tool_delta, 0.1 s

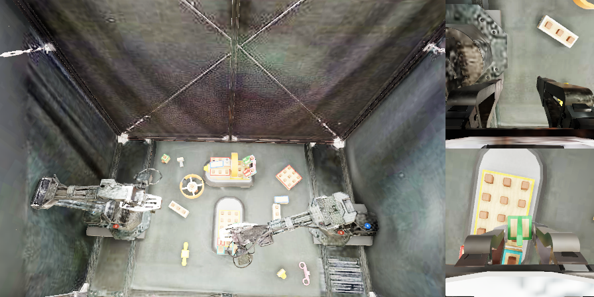R 58 1101 168, -2 96 28, 99 -2 14, 30. L -309 1028 226, 0 100 0, 100 0 -3, 45. Camera 1228, 0 90 44, 100 0 0

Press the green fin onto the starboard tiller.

R474492479499504510470 L500500500500500500501
